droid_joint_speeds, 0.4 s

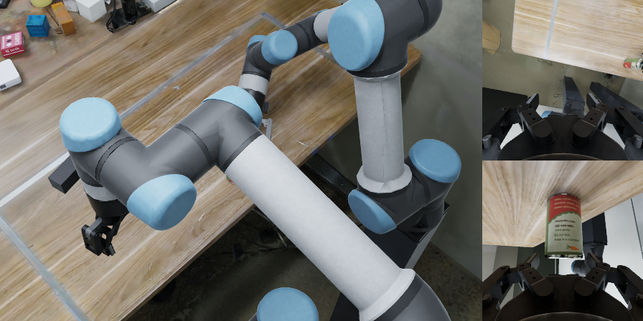R joints -191 -68 114 -82 -47 26, 394 -19 104, -45 79 -43, -87 -50 -1, 85. L joints -179 -120 102 -73 -90 -10, 259 389 415, 0 0 -100, 21 -98 0, 85. Camera -192 584 1267, 40 -41 -82, -72 -70 0

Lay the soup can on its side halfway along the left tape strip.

[0.00, 0.08, 0.03, -0.12, 0.00, 0.00, 0.00, 0.00, 0.00, 0.00, 0.00, 0.00, 0.00, 0.00]
